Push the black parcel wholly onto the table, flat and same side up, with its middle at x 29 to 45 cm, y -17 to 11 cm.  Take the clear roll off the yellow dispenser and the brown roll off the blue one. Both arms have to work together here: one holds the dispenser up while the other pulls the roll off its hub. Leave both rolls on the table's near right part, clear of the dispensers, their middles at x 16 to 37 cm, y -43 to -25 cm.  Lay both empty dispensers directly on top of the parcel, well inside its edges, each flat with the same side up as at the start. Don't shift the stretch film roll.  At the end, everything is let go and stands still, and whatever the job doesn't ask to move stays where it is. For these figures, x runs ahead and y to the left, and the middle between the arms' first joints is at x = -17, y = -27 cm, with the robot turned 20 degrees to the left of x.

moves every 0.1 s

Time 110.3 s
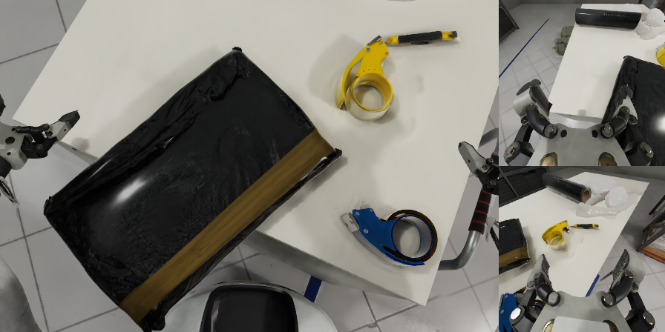C576 R593648304482527595598499519121e577676186 L419647317530528591595499469120e427673199

R488502493493497499500 L507504490492501503500
R476504487487494497500 L515509480484503505500
R461503481484491495500 L520510469479505508500
R453506476482490494500 L520513462475505510500e446484496
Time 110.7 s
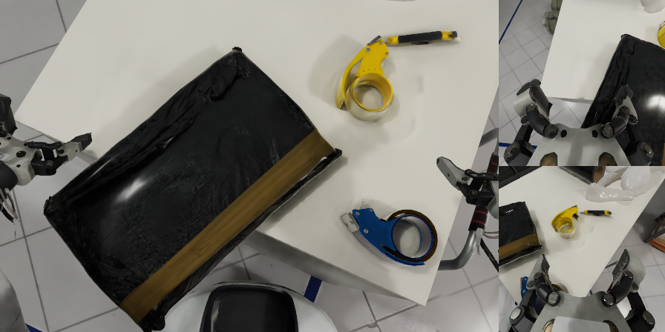C576 R582652298476547585596500527121e584674188 L425652307530553579594497466120e417669199

R450508475483490493500e543482501 L516514456475506512500e404458483
R450510475484490493500e547478503 L511520452473507514500
R451516472483490491500 L504525449472506515500
R450514473484490492500 L500523448473506515500e426409498
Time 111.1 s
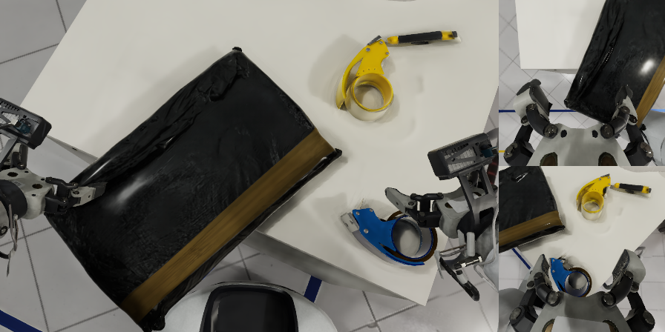C576 R562657288471568568592501538121e600665192 L429659287525582551591498459120e382646195

R451515474485490492500e558449527 L493524448473506515500e444408504
R454517474486491491500 L487523449473506516500
R454518474487491490500 L483522451473505516500
R453517474487490490500e519443563 L480520453473505516500e487429521
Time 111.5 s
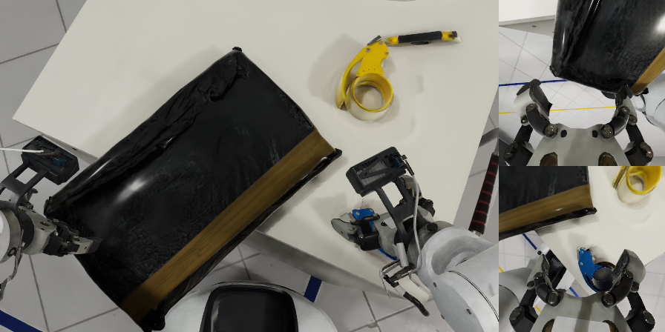C576 R544663279472582550588502547121e616648204 L426667269511597519588499453120e368617198

R455517475486490489500e505441571 L475519457475505515500
R456519477485491488500e488442577 L473526455477505511500
R472512486491494491500e488457553 L481517471486504506500e500479501
R490504496498497494500e495471527 L488513478489503504500e500486501
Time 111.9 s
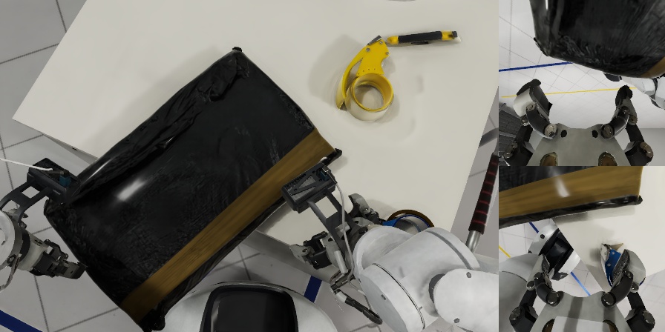C576 R528670269477592531583502556121e616630228 L419672258499600499587500450120e366602202

R499499502 L493509485493503503500e500490502
L496506490495502502500
L499503495
hold
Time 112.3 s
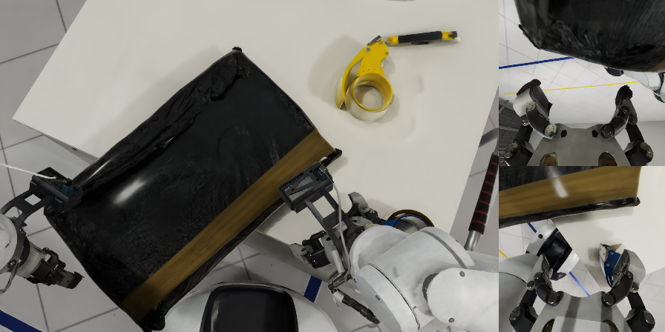C576 R528670270478592532583500557121e615626231 L417674254496600493585500448120e366599202

hold
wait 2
R488507493495497496500
R477513487490493493500
R481509491493494495500
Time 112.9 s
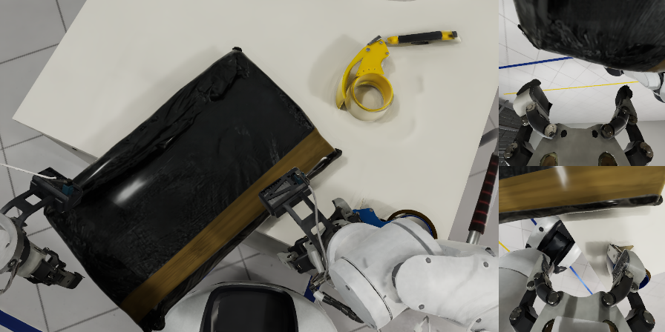C576 R523673267482596523579501561121e609625238 L417674254496600492585499448120e366599202

R483512494494496494500
R478519491491495493500e470486530
R480517491493494493500
R489521502498498496500
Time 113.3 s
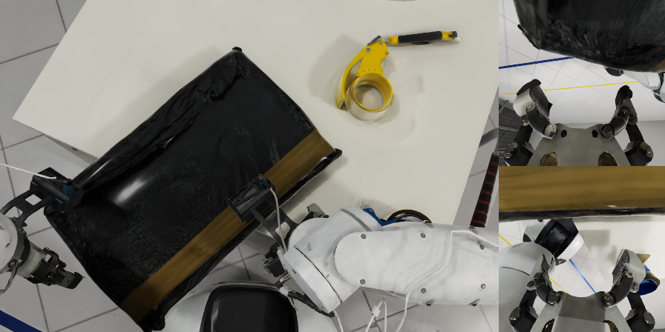C576 R515679264488598513576500565121e600621247 L417674254496600492585499448120e366599202

R492530506
R495526504e495500503
R494517504e494492506
R492511511
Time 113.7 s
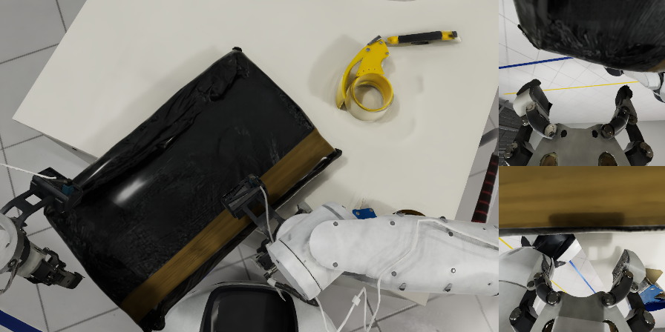C576 R513688267489599513576500565121e597621249 L417674254496600492585499448120e366599202

R489507514
R486502515500498500500
R483500522500496501500e483487512
R481499528500495501500e480484513
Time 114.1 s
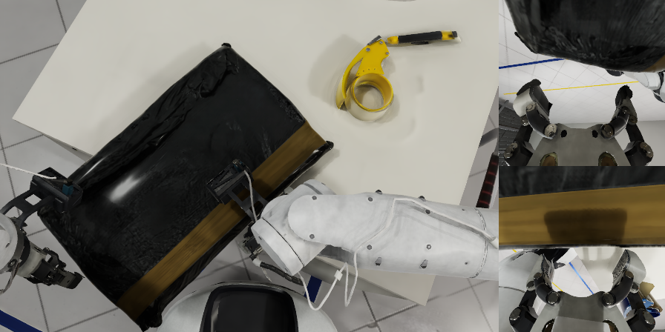C576 R506689274488599512573501568121e590619253 L417674254496600492585499448120e366599202

R482500532501495499500
R481500530500495499500
R479500529500495500500
R478500529500496500500
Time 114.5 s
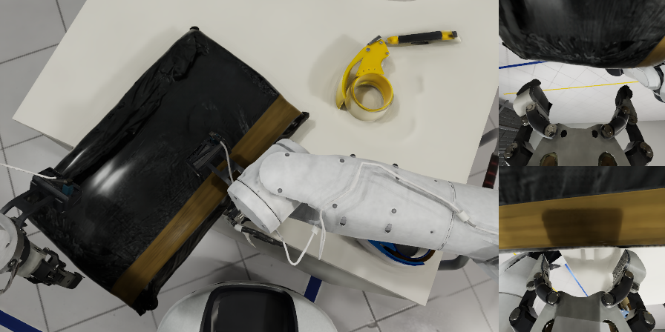C576 R499688286488599511568500574121e581616257 L417674254496600492585499448120e366599202

R480500526500496500500e474490509
R482500522500496500500e476488507
R498493508
R512485494
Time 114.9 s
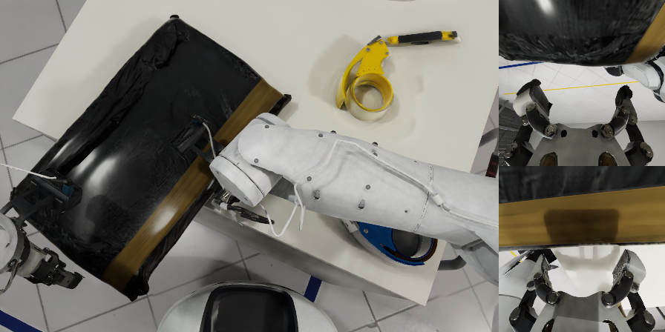C576 R494688292487599511565500576121e575613260 L417674254496600492585499448120e366599202

R515472489
R511462492
R505474497e508478498
R502491500e503487499
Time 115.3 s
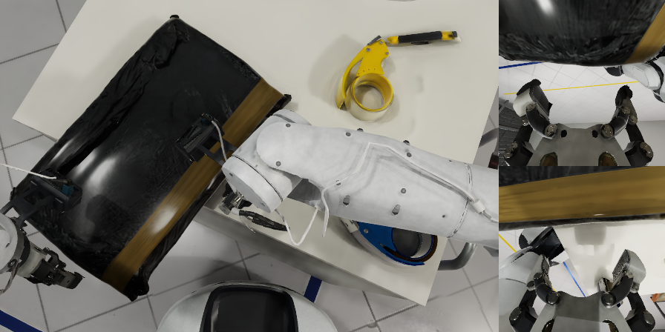C576 R498677288487599510565501576121e580606258 L417674254496600492585499448120e366599202

R502500501
hold
hold
R504498498503492499500 L499514498503500498500
R508497496505485498500 L499529496506500496500
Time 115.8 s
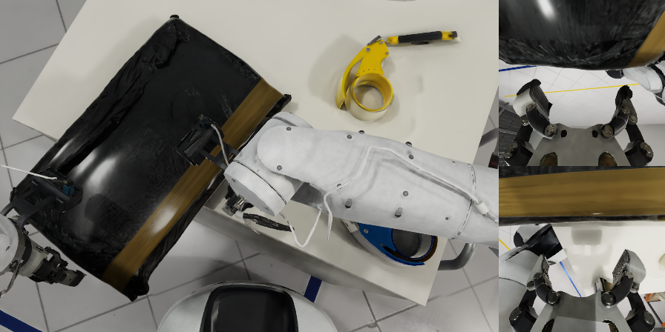C576 R499676288487598512559498581121e581604258 L417677255498600497585500448120e366599200

R510496496506482497500 L498536490506500496500
R510496496507482497500e510481495 L500536490506500496500
R510495496509483498493e512479494 L504524497503500498500
R512495496510483498493 L508512504
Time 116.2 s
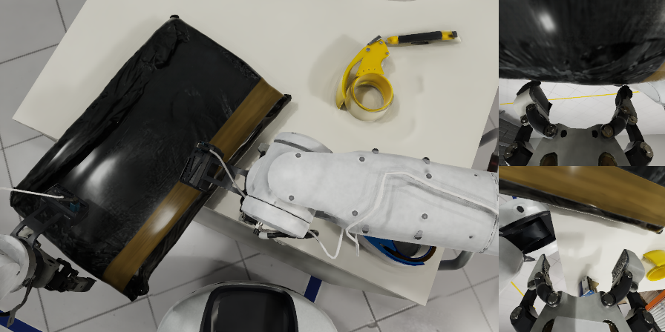C576 R503674287487597520536486592117e586599256 L417689254502600503585500448120e366600196

R512496496510483498492 L513503514501500500500
R512496495510484498500 L517501517501499499500e501504525
R511496495511484498494 L523500520502499498500
R511497494511483498500 L527500522503498498500
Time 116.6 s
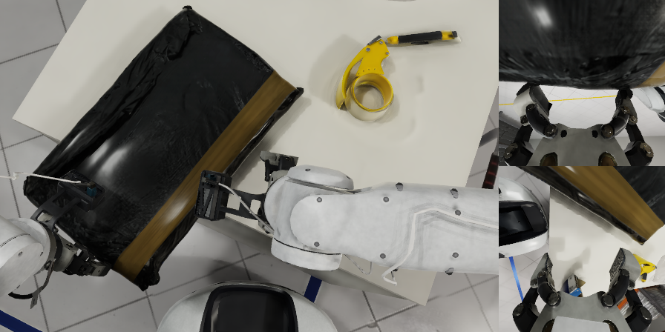C576 R507673285483594531513471595109e592595252 L425689260503600505586500450121e367600208

R512497493508483497493 L528500523503498499500
R514497493507483496495 L528500524502498499500e511487545
R514496494506483495492 L528499526502498499500e515483545
R514497493504482494495 L524499526503498500500
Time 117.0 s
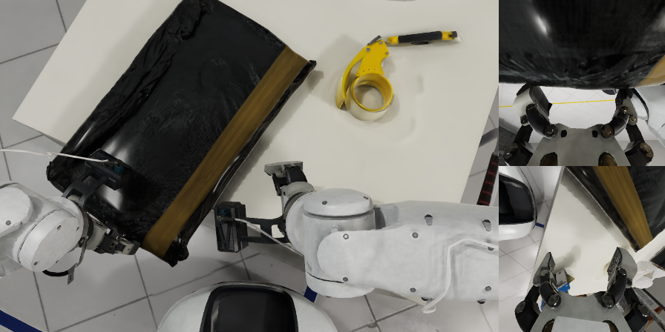C576 R512672282481592535486462591101e598592249 L435689269505600507588499453121e371598222

R500500500500500500500 L500500500500500500500
R500500500500500500500 L500500500500500500500
R500500498500495498500 L493501492498497500500
R502499499
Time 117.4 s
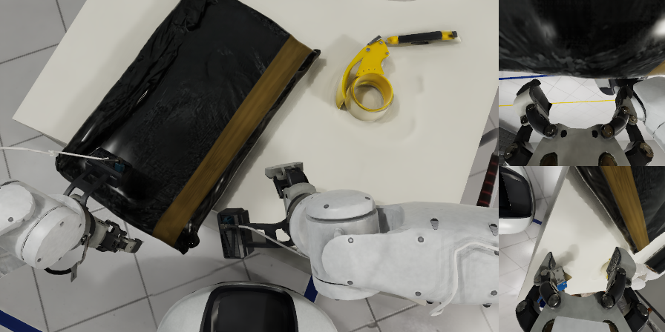C576 R512671282481592535482462591099e599592248 L435689269505600507589499454121e371598223

L498500499e499501496
hold
hold
hold
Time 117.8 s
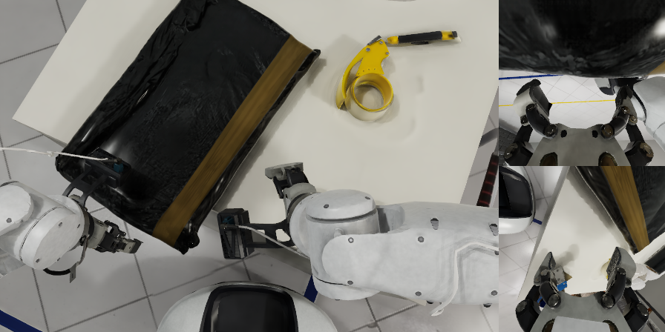C576 R512671282481592535482462591099e599592248 L435689269505600507589499454121e371598223

hold
R504500498499492500473 L503500507
R508500496498484500473 L507500514501501501500
R512499496497482500482 L510500518
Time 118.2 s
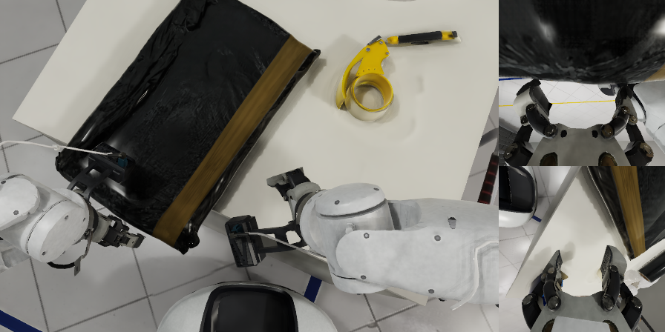C576 R514671281476593529468464588074e603592245 L437689272504600507589499454121e372597227

R512499495497482500500 L511500517
R512499496497483500500 L514500519502500500500e514487525
R513499496497483500500 L517501520e516486527
R513499495497482500500e515509488 L517500520502499500500
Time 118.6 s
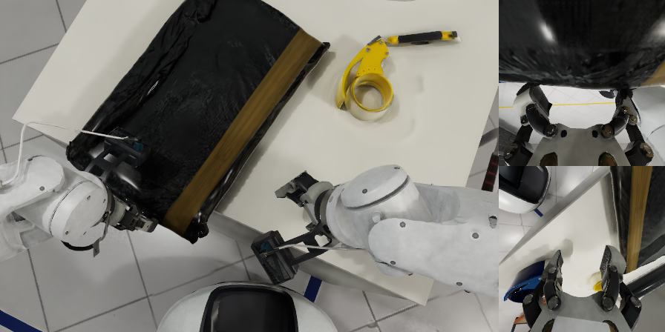C576 R519671278470594517444468577072e609593240 L443689279505600509589500454121e378594236

R514499495497482499500e512508490 L519500519
R513499494497482499494 L520501520502498499500
R513499495498483499495 L520501520503498499500
R514499494497483499495 L519501520502498499500e519492521
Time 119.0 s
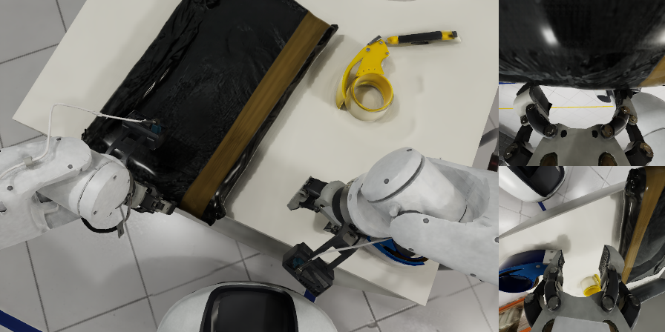C576 R523671275468595505425472560067e612594236 L451688286506599512590500457121e384593244

R516499494497482498500e493461494 L519501520502498499500e521490521
R519498496499482496500 L517501520502498500500
R518499496499482496500 L517501520502498500500
R516499494498482497500 L518501520502498500500
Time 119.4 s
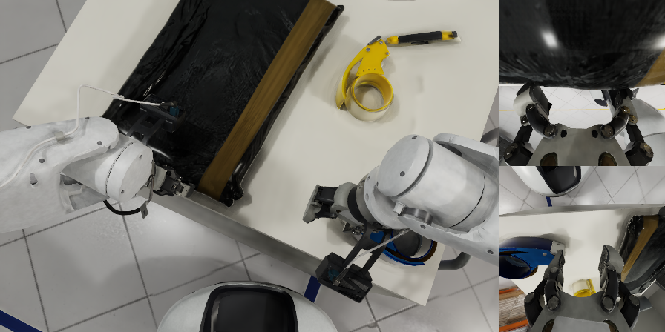C576 R530670272472596494411476538066e610583235 L458688294506599514591500459121e391591251

R516499493498482497500e491478497 L517501519502498500500
R516499493498481498494e487471497 L506494503
R519499494499481496494 L495487487e492485490
R518499495500482496494 L492475484e488479484
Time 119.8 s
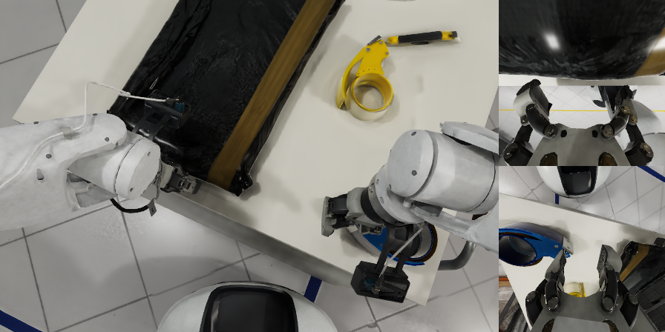C576 R535670269477596485403480516061e607576234 L460686294506599515592500460121e393589252

R515499494499483497500 L493466490
R510500496499489497500e490486499 L497473496
R511500496500488497500e490486499 L500488499
R515499494500483497500 L500497500
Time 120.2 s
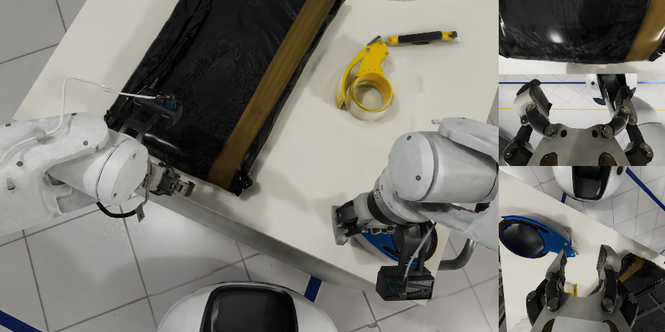C576 R541669267485597481402484492058e603570234 L459677291506599516592501460121e390584248

R517499492499481496500
R516499492499481496500
R515499492500481496495
R515499492500481497495
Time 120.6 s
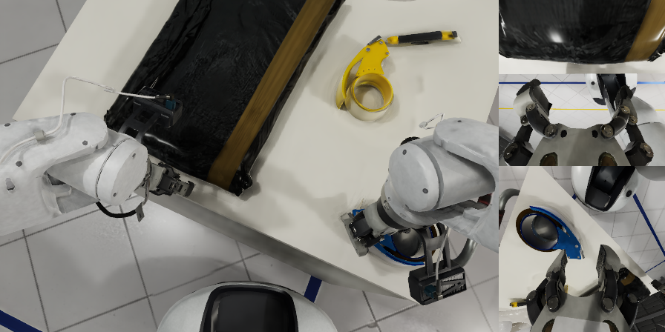C576 R547669264496597478407488465055e601567233 L459677291506599516592501460121e390584248

R515499492500481497500
R515500492500481496500
R514500491500481496500
R514499492501480496500
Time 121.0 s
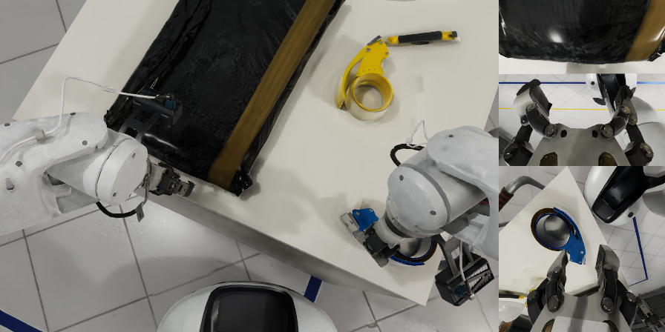C576 R553669261507598479420493441054e600565231 L459677291506599516592501460121e390584248

R513499493501480497500
R512499493501481497500
R507500494500489498500 Le502494500
R506500495500491498500 Le502494500
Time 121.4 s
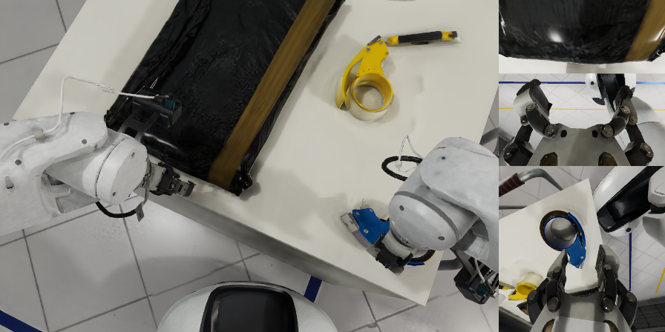C576 R556668260514598483434496425054e600563229 L458677291506599515592500461121e390583248

R508500496501489498500
R508500495501488498500
R505500495500493499500
R505500496500492499500
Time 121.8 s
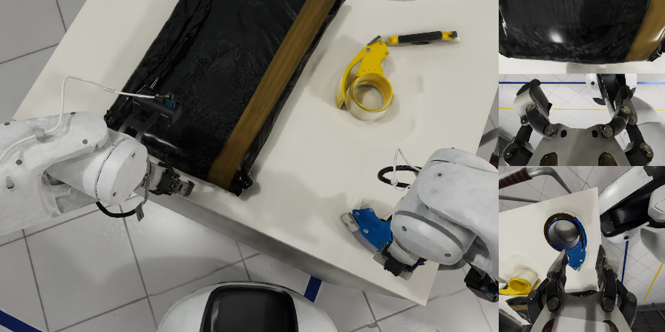C576 R559668259518597486443499418054e601562228 L458677292506599516592501460121e390583248

R507500496501488498500
R506500495501488498500e497492494
R503500496500494499500e496494496
R502500498
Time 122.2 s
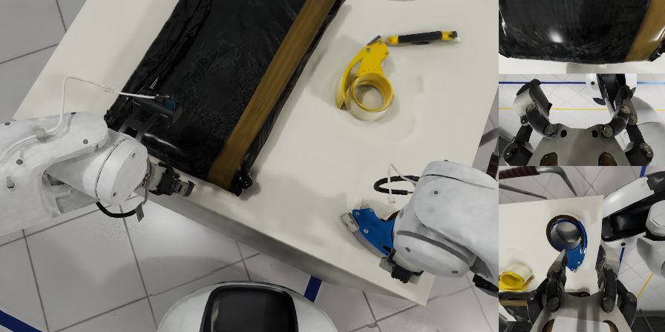C576 R561668258521597490455501411054e600560227 L458677291506599516592501460121e390583248

hold
hold
R503514497
R505528495
R507534493
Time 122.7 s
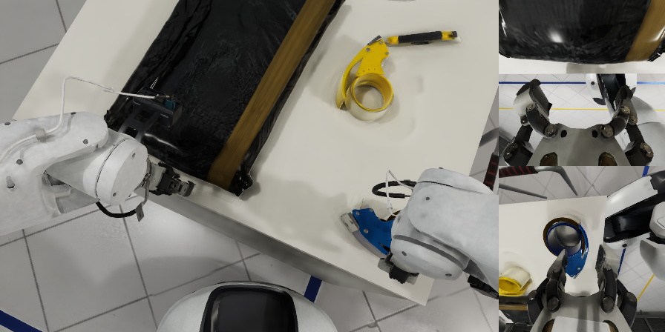C576 R562675257521597491455502411054e599562229 L458677291506599516592501460121e390583248

R507533493
R506526494e490503513
R505521495e487499510
R504511497499500499460
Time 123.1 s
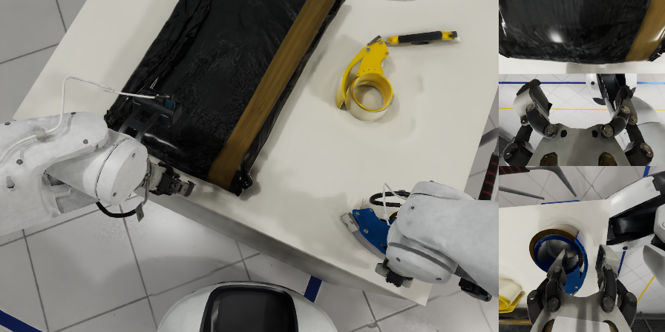C576 R564684255521597490455501411047e597564234 L458677291506599516592501460121e390583248

R502504498499500500460
R500501501500500500460
R500501501500500500476e494495500
R500500501500500500476e494495500
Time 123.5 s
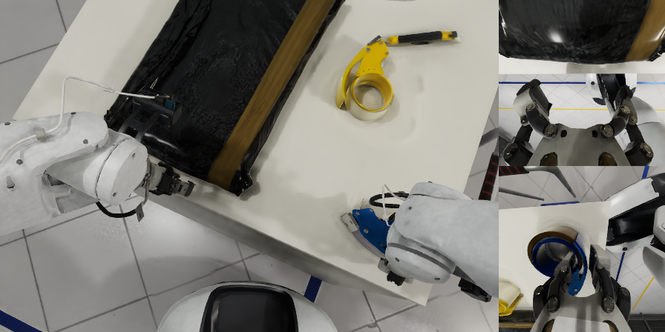C576 R564685255521597489455500411025e595564235 L458677291506599516592501460121e390583248

R500500501500500500476
hold
hold
R500488501500503500490 L510499497506504497500
R499475501500506500490 L520497494512508494500
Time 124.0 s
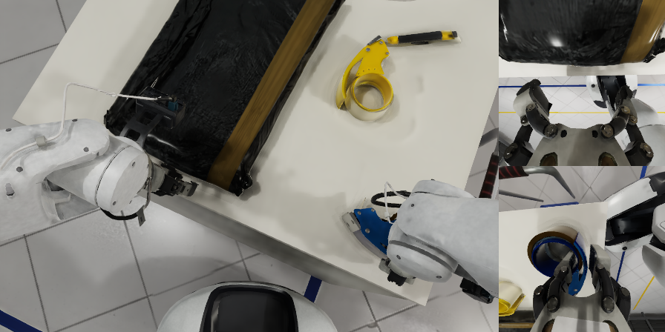C576 R564682255521597488452499412025e595563234 L461676292510597522590501457121e389583247

R496478506501521500490 L532494487517513490500
R493489508501535500490 L540493485519515488500
R493495510501541500490 L546493480518516487500
R492495510500541501490 L548493480518516486500
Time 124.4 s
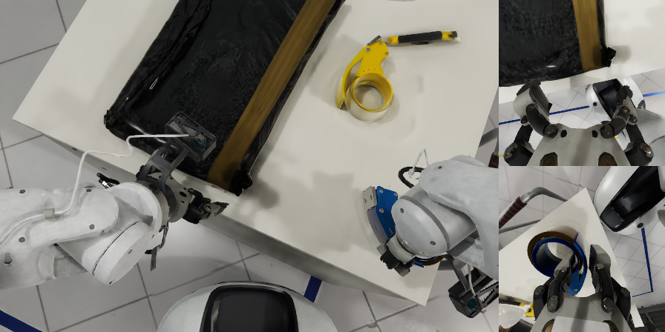C576 R561677258513597480416500446025e597562231 L478672287533584543579501439121e386587245

R491495511500541501490 L550492479517516485500
R491495512500542500490 L550493477515515485500
R490494512500542500490 L551494477514515484500
R489494513501542501490 L550495478513516483500e519513520
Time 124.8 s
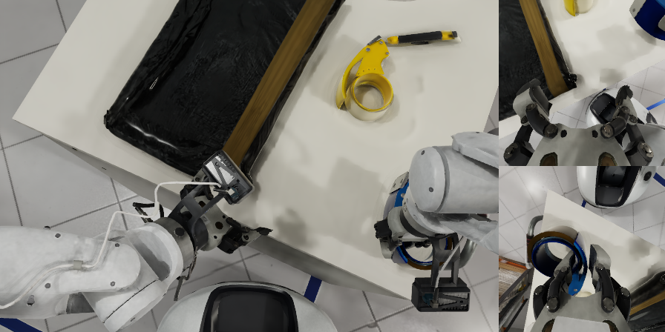C576 R558675263499597476400501505025e602566231 L500667280562560551563500423121e389594250

R489494513501541501490 L547496479512516482500e522511521
R489494513500541501490e510507495 L544497482512515483500
R488494513500541501490e506502495 L538498484510514483500
R491493514500541499490 L535498486508513483500
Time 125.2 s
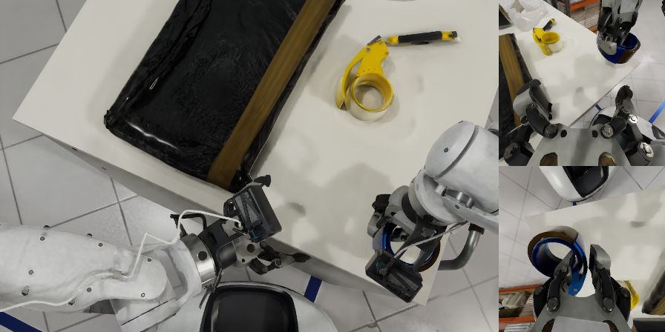C576 R553673268485597481421500561025e605568229 L518663273585532543545500411121e398600257

R491492513500542500490 L524500491506510487500e523510515
R491492514500544500490e473466494 L517501494504508490500e523501514
R492493514500547499490e462459494 L507502498503504496500
R495493514500548497490e461462493 L501503501
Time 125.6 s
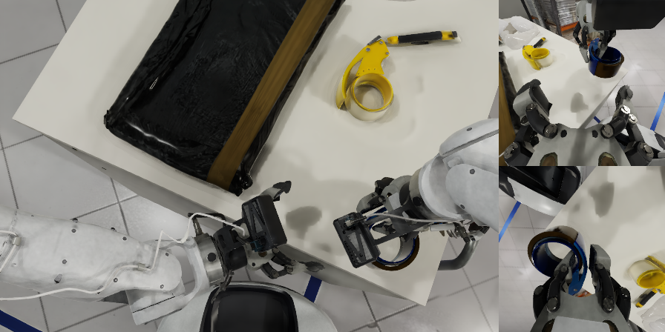C576 R548671273474596492468499595025e598560227 L524663270591519536537500407121e404602261

R496493513499548497490e466470493 Le511490506
R496494512499547497490 Le514486507
R496495511500544498490
R496495509500541498490
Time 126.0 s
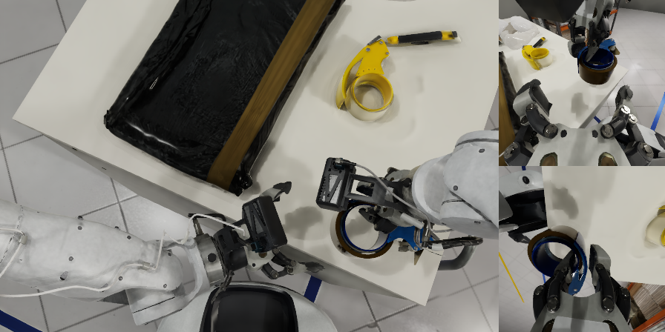C576 R546668279476597509534500594025e587551225 L524663270591520536536500407121e408599263

R495495507499540499490e491493496 Le512489505
R494495506499539499490e497497498 Le517485506
R493496503500530500490
R495497502500522500490
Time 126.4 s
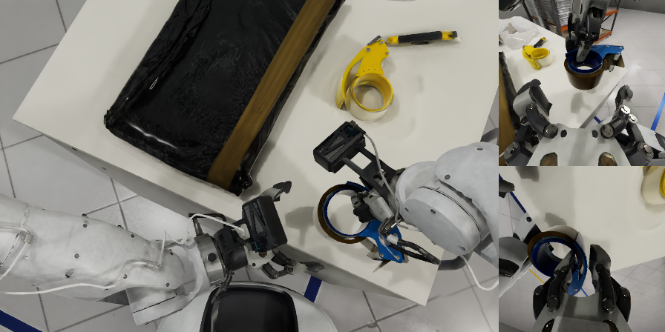C576 R544667282484597519576500565025e585549224 L524663270591519536537500407121e410597264

R498498501500511500490
Le510492503
Le509493503
hold
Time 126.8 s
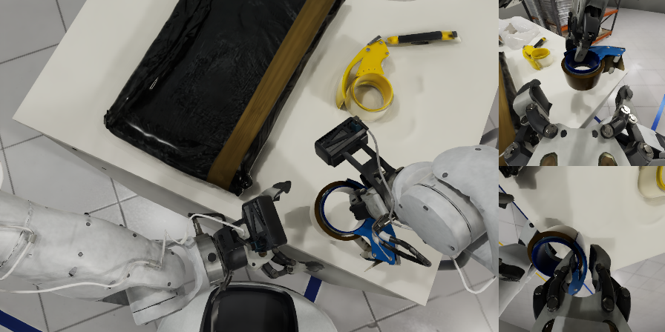C576 R544667282485597519580500561025e584549224 L524663270591520536537501407121e412595264

hold
hold
hold
hold
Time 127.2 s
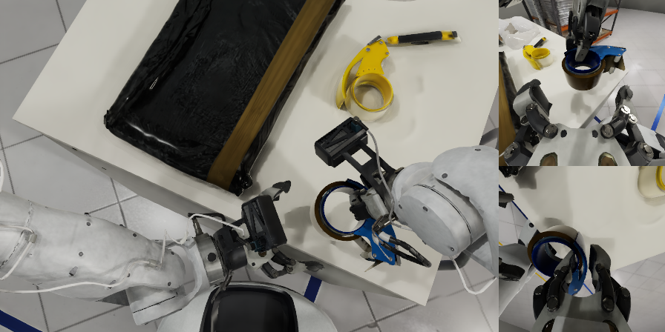C576 R544666282485597520580500561025e584549224 L524663271591519536537501407121e413595265

hold
hold
L514502504
L528504508500501500500
L534503510
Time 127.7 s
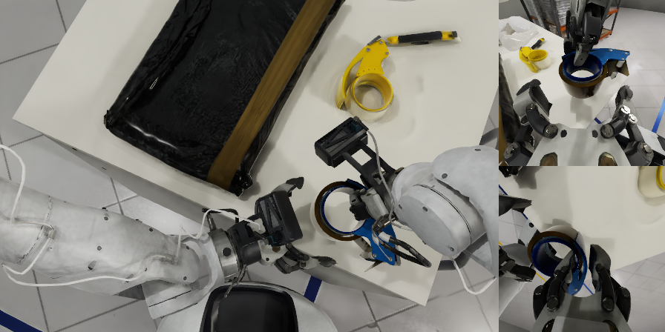C576 R544666282485597520580500561025e584549224 L531664273591520536536501407121e418596266

L532503510e533501509
L525502508e531497507
L520501506
L510500505500500500461
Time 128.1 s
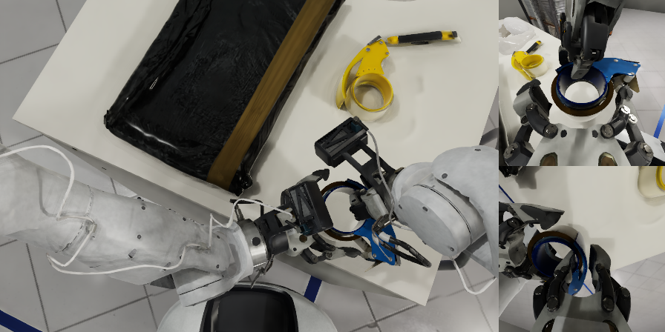C576 R544666282485597520580500561025e584549224 L540665276591520536536501407115e428596269

L504500501500500499461
L501501499500500499473e512491501
L501501500500500500482e515488501
L500501500500501501482
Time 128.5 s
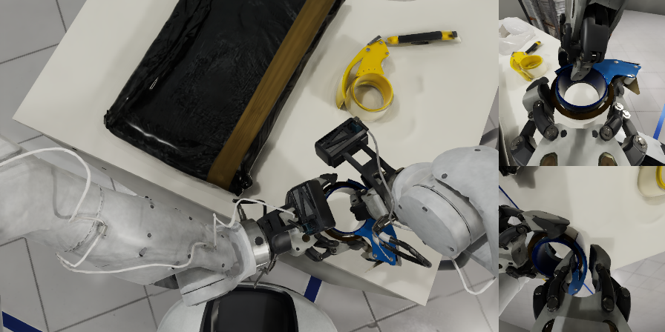C576 R544667282485597519580500560025e584549224 L540665276592519535536500407100e431594269

L500501500500501500482
L500502500
L500504500e514493500
L500508500e516494501
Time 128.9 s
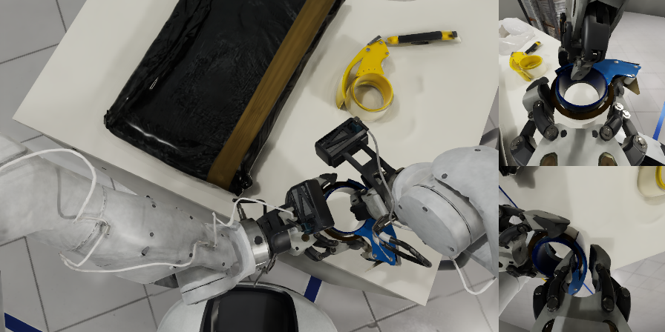C576 R544667282485597520580500561025e584549224 L541666276592518535536500407100e433594269

L500511500
L499520500
L500525500
L500530499e519516501
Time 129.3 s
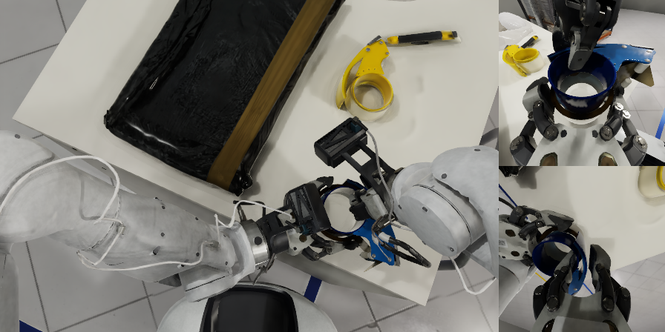C576 R544666282485597519579500561025e584549224 L540674276592519535536500407100e437599269

L500530499e522515500
L500524499
L499519500
L500509501
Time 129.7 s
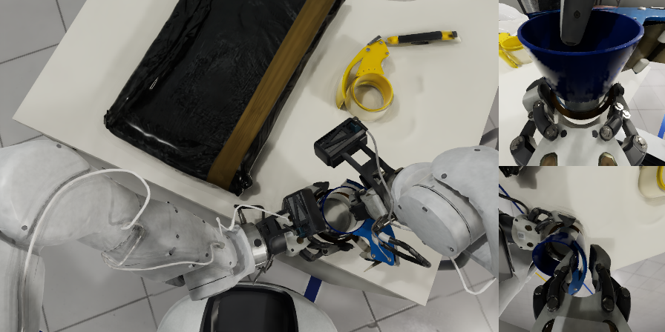C576 R544666282485597519579500561025e584549224 L540683276592519535536500407100e442604269

L500502500e509497500
Le509494500
hold
hold
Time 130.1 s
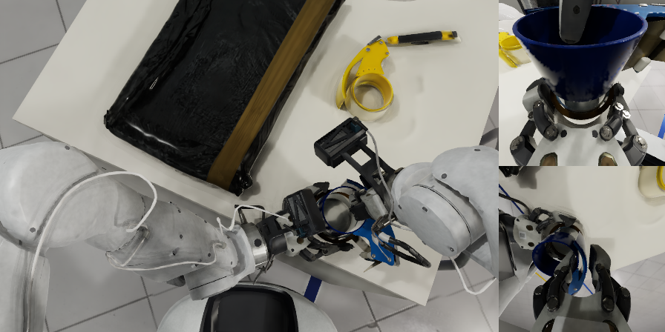C576 R544666282485597519579500561025e584549224 L540683276592519535536500407100e443604269

hold
hold
hold
hold
